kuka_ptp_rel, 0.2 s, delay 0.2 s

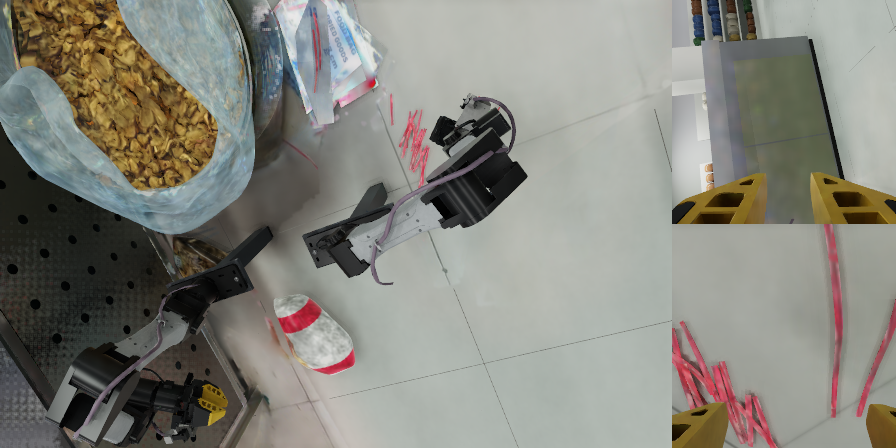R joints -74 158 57 9 -2 -29, 81 -447 99, 4 4 -100, -71 -70 -6, 65. L joints 133 79 41 -81 -75 -30, -214 183 544, -61 -76 -22, 15 16 -98, 20. Camera 256 -500 1303, -22 33 -92, -40 -89 -23

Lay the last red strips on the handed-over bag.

R: PTP_REL {A1 -1.27, A2 2.83, A3 2.36, A4 0.51, A5 0.28, A6 -1.24}
R: GRIP(65.5)
L: GRIP(20.7)
